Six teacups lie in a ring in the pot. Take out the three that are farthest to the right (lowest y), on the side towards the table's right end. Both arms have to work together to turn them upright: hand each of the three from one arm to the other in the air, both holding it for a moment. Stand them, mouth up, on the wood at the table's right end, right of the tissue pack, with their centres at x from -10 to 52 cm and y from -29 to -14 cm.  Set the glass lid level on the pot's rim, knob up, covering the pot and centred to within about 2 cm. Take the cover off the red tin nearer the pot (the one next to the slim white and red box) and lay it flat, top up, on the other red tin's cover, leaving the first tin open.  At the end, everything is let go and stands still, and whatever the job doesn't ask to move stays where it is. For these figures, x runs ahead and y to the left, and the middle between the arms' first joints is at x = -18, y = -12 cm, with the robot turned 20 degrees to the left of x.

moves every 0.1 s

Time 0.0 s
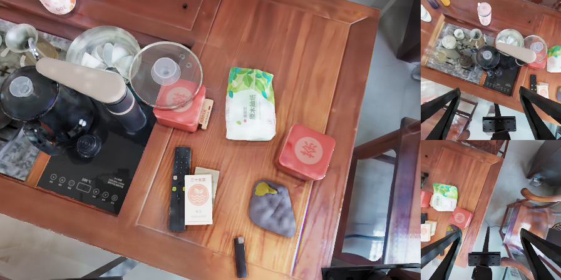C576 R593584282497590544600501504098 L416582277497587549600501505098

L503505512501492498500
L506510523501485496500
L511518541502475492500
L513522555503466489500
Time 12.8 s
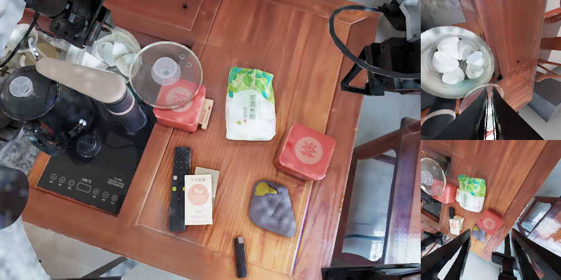C576 R560603299473595515596525513068 L450621336520592533549461578009

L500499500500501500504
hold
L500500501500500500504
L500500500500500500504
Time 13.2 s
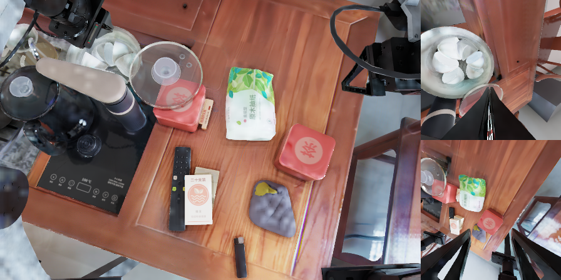C576 R560602299473595515596525513068 L450621336520592533550461578001

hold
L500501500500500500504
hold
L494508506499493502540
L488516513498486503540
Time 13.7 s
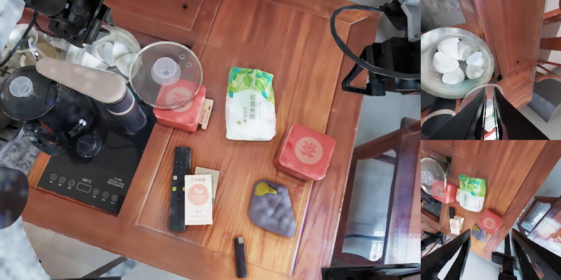C576 R560602299473595515596525513068 L450620336519592534548461578027

L481534511494478507540
L476556507490472509524
L479570499490474508516
L484573494493477507500
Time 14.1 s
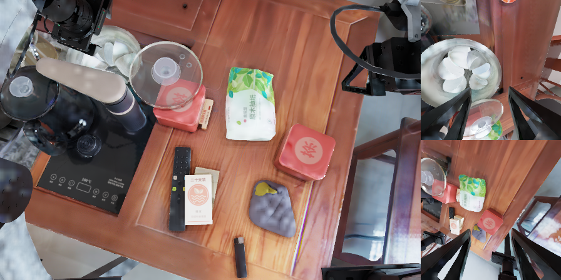C576 R560602299473595515596525513068 L444631337505595531533469589062

L490552496497485505500
L496520505503490503500
L499497512507494501500
L500496508505496501500
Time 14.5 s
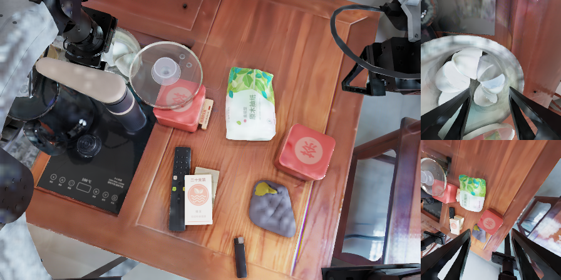C576 R560602299473595515596525513068 L442641336500596529526472592062

L500497503502497501500
hold
hold
hold
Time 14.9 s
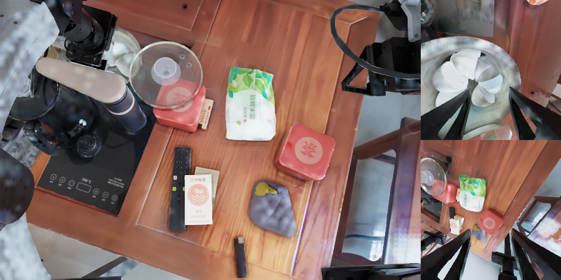C576 R560602299473595515596525513068 L442640337498595530524471593062

hold
hold
hold
L502503500499501500500
L503505500497501500500
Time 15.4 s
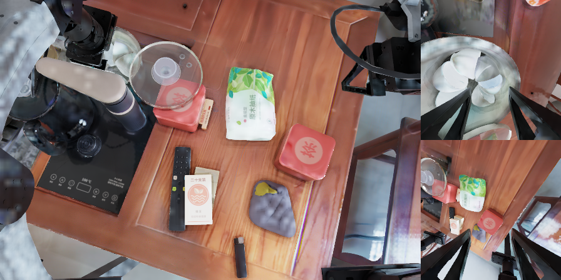C576 R560602299473595515596525513068 L442640337498595531524471593062

L504507501497501501500
L505510502496501501500
L505519500494501501500
L504525498492501502500
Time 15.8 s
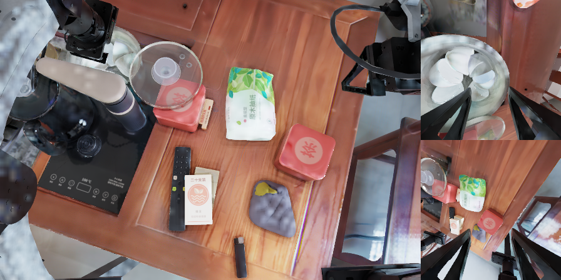C576 R560602299473595515596525513068 L444636339498594533525468591062

L502531497491500502500
L501533496491500502500
L500531496492500501500
L499529497494500501500
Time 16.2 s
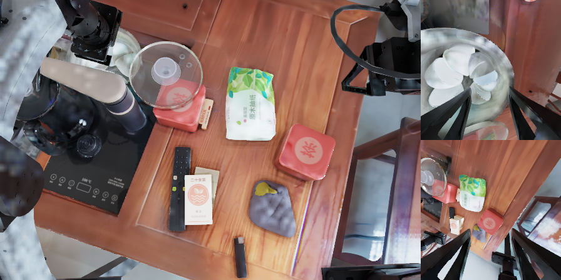C576 R560602299473595515596525513068 L445639339497595530525471592062

L500529498495500501500
L500530498495500501500
L499530497494500501500
L500528497494500500500
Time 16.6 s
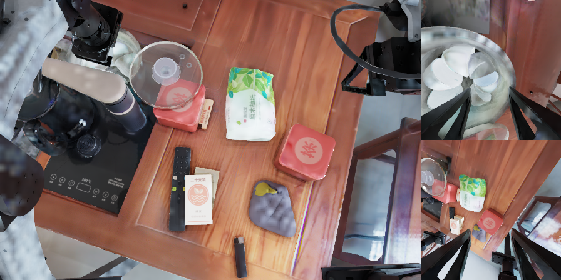C576 R560602299473595515596525513068 L445640339497595531525471592062

L500528497494500500500
L500528497494500500500
L499528497494501501500
L499528497494501501500
L500524496495501500500
L500514497497500500500
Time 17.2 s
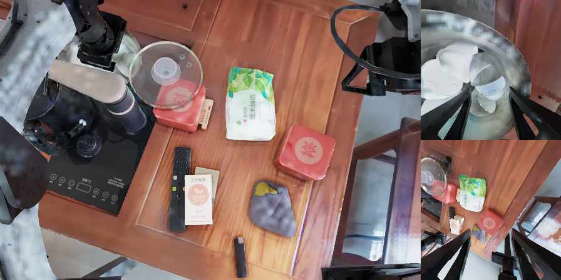C576 R560602299473595515596525513068 L445647338497597526525476594062

L500504499
hold
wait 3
L500502500
L501505500
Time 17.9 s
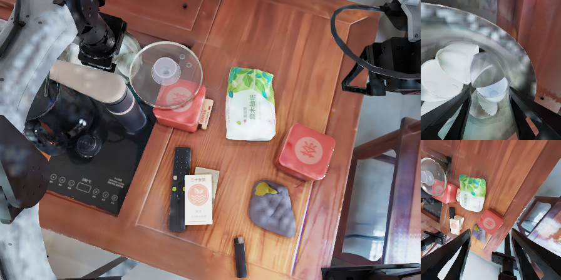C576 R560602299473595515596525513068 L445648338497596526525476594062

L501506500
L501509499
L501510499
L501511498
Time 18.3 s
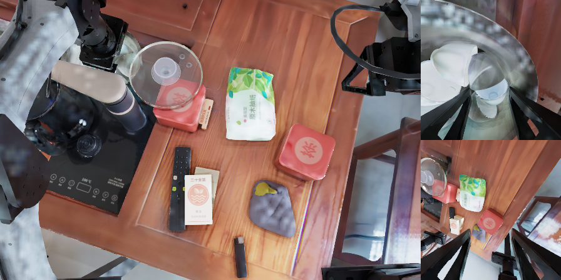C576 R560602299473595515596525513068 L445649338497596527525475593062

L501512499
L501512499
L501511499
L501509500
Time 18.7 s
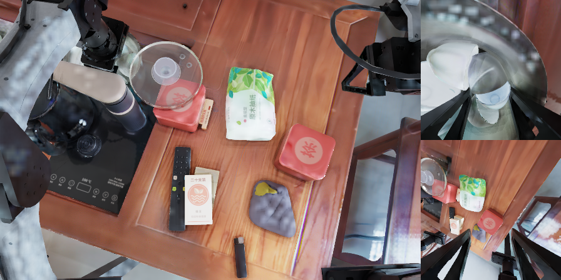C576 R560602299473595515596525513068 L445650338497596526525475594062

L501509500
L501508500
L501507500
L501508500
L501508500
L501507500
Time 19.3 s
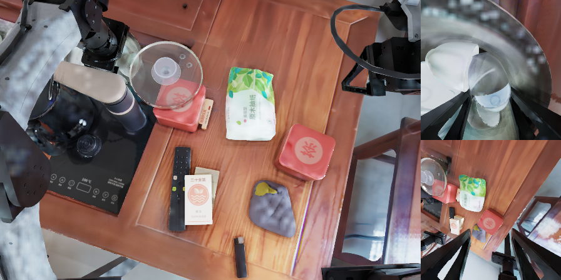C576 R560602299473595515596525513068 L445652338497597526525476594062

L500500500
L500500500
hold
hold
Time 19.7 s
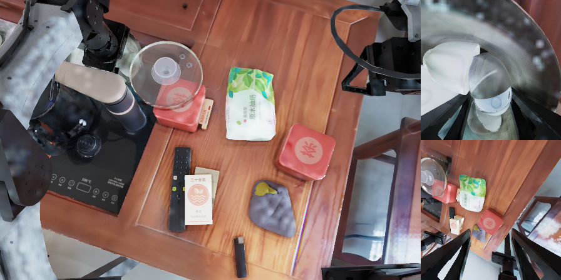C576 R560602299473595515596525513068 L445652338497597526525476594062

hold
L500500501
hold
L500500501500500500494
L500500501500500500494
L500500500500500500489
L500500499499500500489
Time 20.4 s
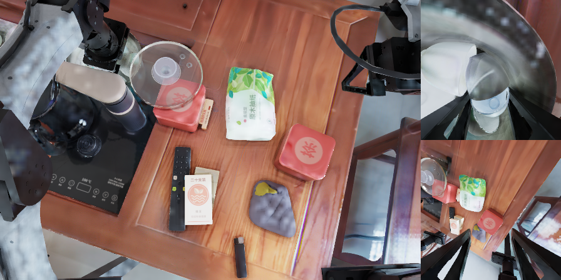C576 R560602299473595515596525513068 L445652339497596527525475593054

L500500498499500500489
L499500498499500500494
L500500498499500500494
L500500498499500500494
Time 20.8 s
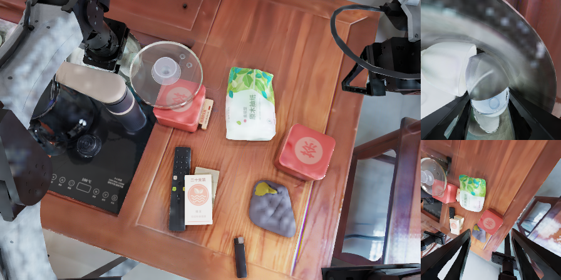C576 R560602299473595515596525513068 L445652339497596527525475593054

L500500498499500500504
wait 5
L499496499
L499492499
L499488500
L499484501
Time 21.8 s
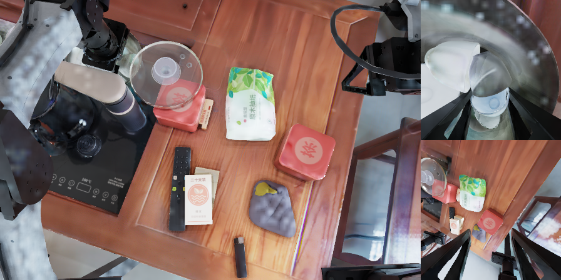C576 R560602299473595515596525513068 L445651338497597524525477594054

L499479504
L499476506
L499474507503500500500
L499474506503500501500
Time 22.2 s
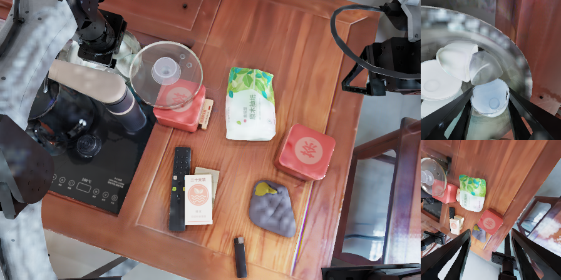C576 R560602299473595515596525513068 L445645339498597524525477594054

L499482504
L498489503
L498494503
L498494504
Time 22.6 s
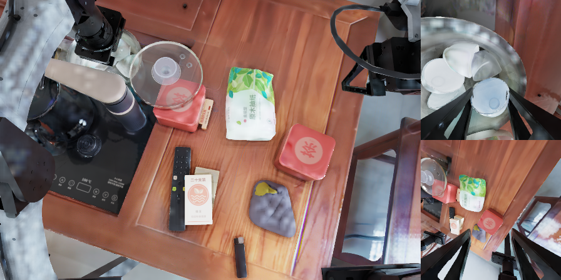C576 R560602299473595515596525513068 L445644338497597523525479594054

L499493506504500501500
L499492507504500500500
L499492507504500500500
L499492507504500500500
L499493506504500501500
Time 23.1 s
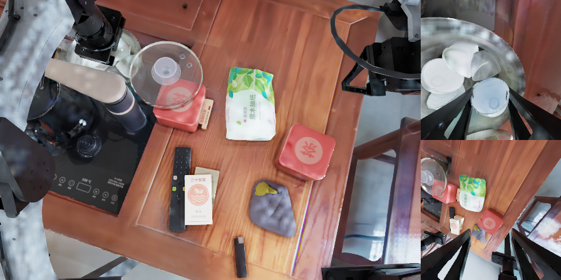C576 R560602299473595515596525513068 L445643338497597524525478594054

L499494505503500501500
L499495503
L499495501
L499496501
